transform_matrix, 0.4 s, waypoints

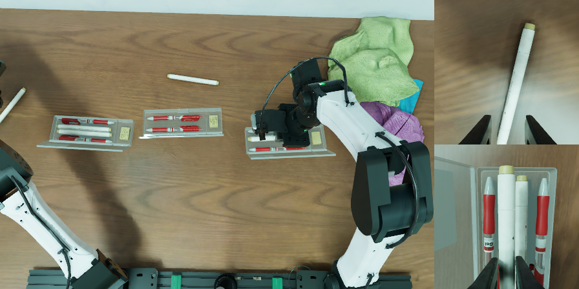R 355 -127 56, 0 27 -96, 100 8 2, 12. L 429 591 68, 27 3 -96, -28 -95 -11, 25. Camera 37 40 930, 32 -2 -95, 1 -100 2
right matrix: -0.088 0.996 0.001 0.355 0.958 0.084 0.274 -0.127 0.273 0.025 -0.962 0.056; gripper: 0.012
left matrix: 0.922 -0.280 0.267 0.429 -0.298 -0.954 0.030 0.591 0.246 -0.107 -0.963 0.068; gripper: 0.025

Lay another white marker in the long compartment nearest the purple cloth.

right matrix: -0.065 0.998 -0.015 0.359 0.964 0.066 0.256 -0.134 0.257 0.002 -0.966 0.038; gripper: 0.000
left matrix: 0.918 -0.293 0.267 0.437 -0.311 -0.950 0.027 0.584 0.246 -0.108 -0.963 0.032; gripper: 0.035
